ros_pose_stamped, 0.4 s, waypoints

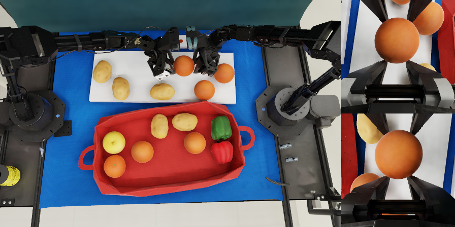R 157 -130 93, -14 49 -86, 99 5 -13, 34. L 155 -51 95, -6 -60 -80, -99 -6 12, 35. Camera -300 -30 977, 30 -1 -95, -2 -100 0
right_pose: {position: {x: 0.1572, y: -0.1297, z: 0.0925}, orientation: {x: -0.676, y: -0.687, z: -0.131, w: 0.232}}
right_gripper: {position: 0.0337}
left_pose: {position: {x: 0.1548, y: -0.0507, z: 0.0953}, orientation: {x: 0.702, y: -0.638, z: 0.188, w: 0.256}}
left_gripper: {position: 0.0347}

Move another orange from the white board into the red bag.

right_pose: {position: {x: 0.1477, y: -0.1184, z: 0.1392}, orientation: {x: -0.672, y: -0.688, z: -0.138, w: 0.236}}
left_pose: {position: {x: 0.1433, y: -0.0475, z: 0.1451}, orientation: {x: 0.700, y: -0.639, z: 0.190, w: 0.258}}
left_gripper: {position: 0.0340}
